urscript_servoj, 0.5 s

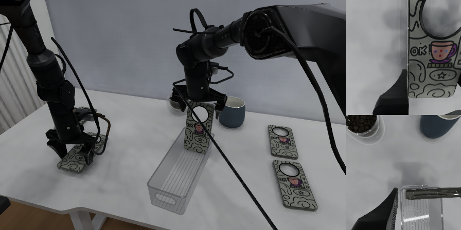R joints 39 142 -112 -23 51 61, 455 -15 143, 36 -6 -93, -16 -99 0, 98. L joints 4 127 -47 0 11 2, 289 312 34, 1 -1 -100, -2 -100 1, 80. Camera -158 -91 516, 82 21 -54, 25 -97 0
servoj([0.6737, 2.4709, -1.9519, -0.4038, 0.8911, 1.0674]) # right
rq_move(1) # right
servoj([0.0632, 2.2183, -0.8201, 0.0029, 0.1960, 0.0435]) # left
rq_move(49) # left

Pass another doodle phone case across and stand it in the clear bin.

servoj([0.6920, 2.3553, -1.8910, -0.3515, 0.9525, 1.0869]) # right
servoj([-0.1604, 1.8132, -0.7148, -0.4176, 0.4351, 1.0163]) # left
rq_move(77) # left
